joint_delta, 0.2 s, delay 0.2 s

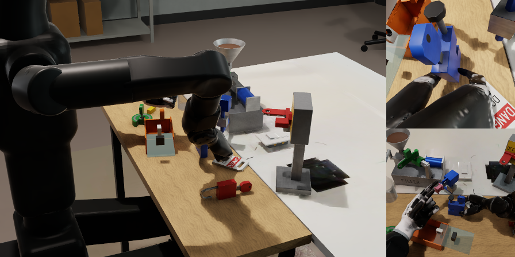R joints -90 -25 133 -1 82 -2 -39, 441 -16 31, -13 70 -70, 96 -8 -26, 22, tips 14 90 169, 14 129 188, 6 91 124, -9 97 116, -31 110 118. L joints -23 31 -44 -30 -76 -5 42, 410 70 223, 38 -66 65, 84 -5 -54, 74, tips -14 78 165, -14 168 169, -3 111 116, 11 112 111, 34 113 109. Camera -107 -1126 768, 37 79 -48, 91 -42 0

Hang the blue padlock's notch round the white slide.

R512471505567395459621478t500499500 L500500500500500500500504t500501500i500499500
